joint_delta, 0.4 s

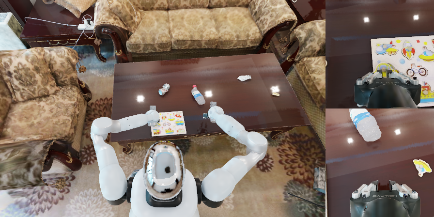R joints 14 41 -68 71 117 -34 29, 613 -342 558, 36 -2 -93, -9 -100 -1, 29. L joints -18 -65 78 -78 -139 15 -54, 568 89 545, 31 1 -95, 5 -100 0, 11. Camera -92 -2 1929, 50 2 -87, 2 -100 -1

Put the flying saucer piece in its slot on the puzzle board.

R528477424325229480103501 L518476486520497482482489
